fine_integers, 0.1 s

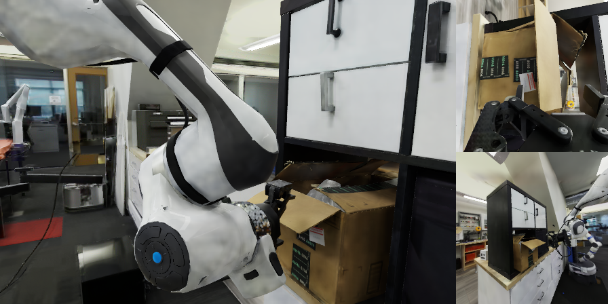R 620 -35 258, 86 46 -21, 25 -3 97, 88. Camera 251 -452 475, 49 86 -15, 87 -49 2
61990,-3488,25848,11936,16997,15017,8795

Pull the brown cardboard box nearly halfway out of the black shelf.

65535,-1740,24576,12006,17142,14939,8407
